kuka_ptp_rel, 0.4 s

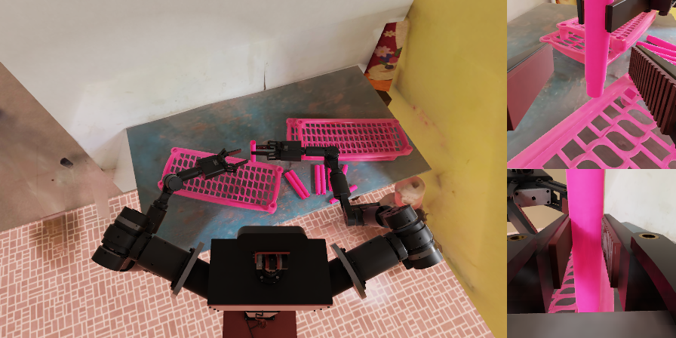R joints -68 93 111 -65 91 80 -95, 537 33 231, 9 99 -10, 100 -9 0, 22. L joints 75 101 -92 -100 -52 47 47, 514 92 212, 48 -84 -26, -87 -50 0, 60. Camera -196 45 1408, 47 0 -88, 0 -100 0

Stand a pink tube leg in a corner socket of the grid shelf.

R: PTP_REL {A1 0.08, A2 -0.03, A3 -0.02, A4 -0.06, A5 -0.09, A6 -0.14, A7 0.11}
R: GRIP(16.3)
L: PTP_REL {A1 -0.92, A2 0.40, A3 0.52, A4 1.25, A5 0.58, A6 -0.77, A7 -0.07}
L: GRIP(55.1)
